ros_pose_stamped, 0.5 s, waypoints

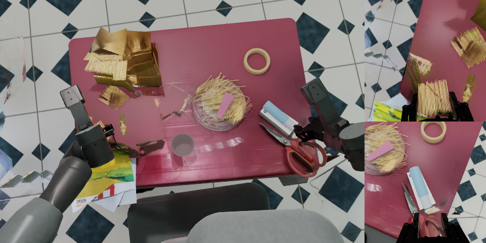R 316 -286 125, 40 15 -90, 35 -94 0, 37. L 388 262 37, 34 8 -94, 31 -95 3, 55. Camera 104 65 1286, 22 -3 -97, -14 -99 0
right_pose: {position: {x: 0.3157, y: -0.2865, z: 0.1250}, orientation: {x: -0.961, y: -0.173, z: -0.215, w: 0.040}}
right_gripper: {position: 0.0368}
left_pose: {position: {x: 0.3884, y: 0.2621, z: 0.0373}, orientation: {x: -0.972, y: -0.155, z: -0.175, w: 0.015}}
left_gripper: {position: 0.0546}

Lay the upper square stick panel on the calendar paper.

right_pose: {position: {x: 0.3156, y: -0.2865, z: 0.1249}, orientation: {x: -0.961, y: -0.173, z: -0.214, w: 0.040}}
right_gripper: {position: 0.0379}
left_pose: {position: {x: 0.3250, y: 0.2788, z: 0.0368}, orientation: {x: -0.972, y: -0.152, z: -0.178, w: 0.019}}
left_gripper: {position: 0.0437}
